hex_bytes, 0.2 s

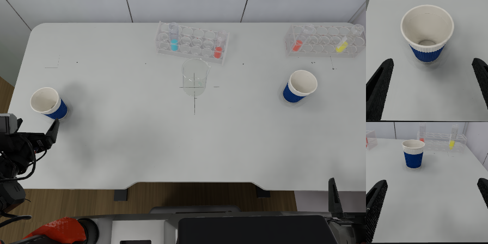R 384 556 68, 0 -2 100, 100 -7 0, 101. L -374 597 224, -1 42 91, 100 0 1, 88. Camera 698, 0 93 36, 100 0 0

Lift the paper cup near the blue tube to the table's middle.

80080080080080080001380A7F28A78038027FA200
